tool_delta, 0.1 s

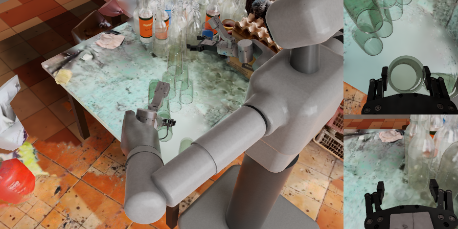R 117 980 1247, -76 28 59, 62 2 79, 70. L -14 989 808, 21 72 66, 96 -2 -29, 53. Camera 1176, 1 76 64, 100 -2 0

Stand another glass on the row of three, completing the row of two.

L563496484500503503489
